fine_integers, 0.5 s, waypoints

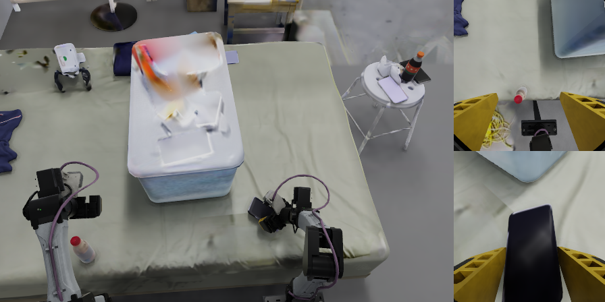R 322 -260 51, 41 53 -74, 73 -68 -8, 73. L 270 355 315, 47 0 -88, -1 -100 0, 94. Camera -245 -8 1354, 55 -8 -83, -8 -100 4
32244,-25953,5145,-24322,-10202,-8903,7272,26957,35531,31479,30479,-168,7533,9440

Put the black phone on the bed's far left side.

29421,-10694,7566,-22466,-12773,-9512,3225,36372,34372,29027,27971,-3774,10958,9440
